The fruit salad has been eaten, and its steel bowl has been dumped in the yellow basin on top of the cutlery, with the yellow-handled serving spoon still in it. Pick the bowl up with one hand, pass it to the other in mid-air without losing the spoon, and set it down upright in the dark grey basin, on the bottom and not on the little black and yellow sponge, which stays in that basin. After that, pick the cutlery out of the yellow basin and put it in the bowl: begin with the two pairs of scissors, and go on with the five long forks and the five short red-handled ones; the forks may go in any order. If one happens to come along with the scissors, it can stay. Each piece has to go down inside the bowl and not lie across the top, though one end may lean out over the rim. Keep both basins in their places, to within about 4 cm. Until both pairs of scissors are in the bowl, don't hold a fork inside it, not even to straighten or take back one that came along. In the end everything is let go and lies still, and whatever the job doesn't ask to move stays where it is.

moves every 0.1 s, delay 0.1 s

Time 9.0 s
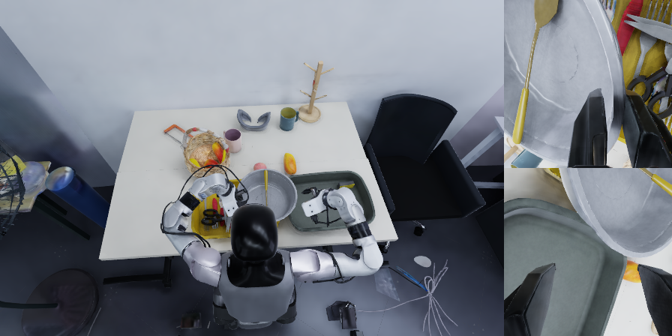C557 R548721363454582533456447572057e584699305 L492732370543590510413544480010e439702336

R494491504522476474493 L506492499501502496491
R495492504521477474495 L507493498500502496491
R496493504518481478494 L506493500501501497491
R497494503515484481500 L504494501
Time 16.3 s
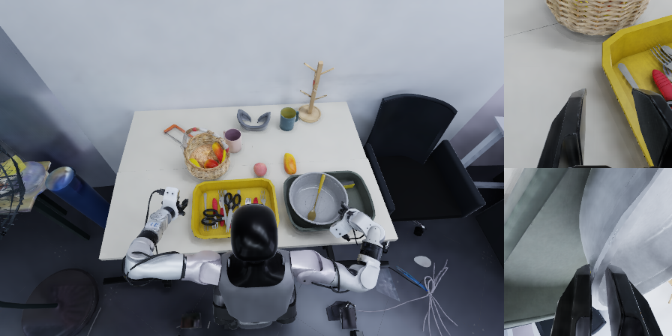C557 R586743360494583556431456557008e582712295 L431737375522559578597497475032e424684301

hold
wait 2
R503509503500500503493
R505518505499500505493
R505523503498501504493
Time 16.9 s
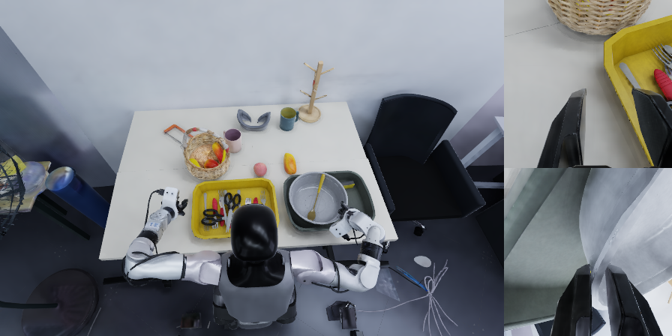C557 R586744361493582557431455557008e582712296 L430737375521559578597497476032e424684301

R503524499497501502493
R500516498
R500507500
R500503500499500500529
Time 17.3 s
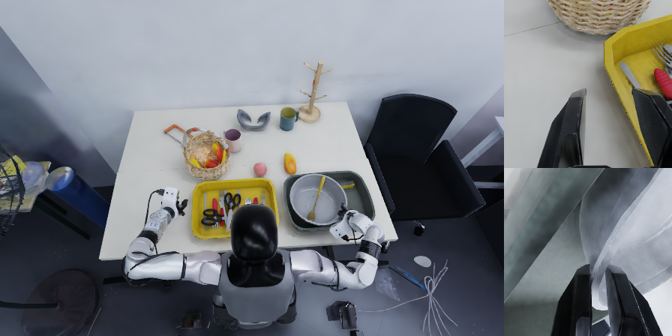C557 R588749362492583556432454558008e582714298 L430738375521559578597497476032e424684301

R500503499499500500529
R500504497498500500521
R500505496
R500505496
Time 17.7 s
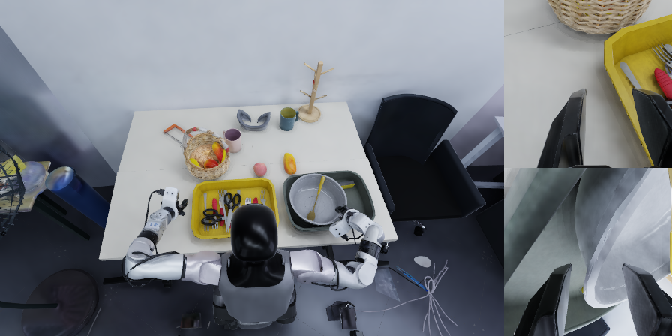C557 R587749363491582557433453557035e582714298 L430738375521559578597497476032e424684301

R501504497
R501503498
R500502499
hold
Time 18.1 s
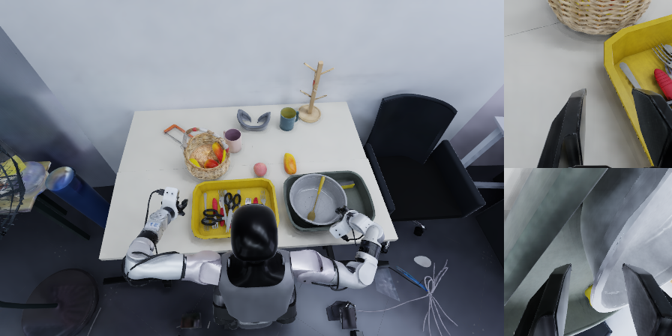C557 R588750362491583555433454558035e582714298 L430737375521559578597497476032e424683301

hold
hold
hold
R505485495
R510470490
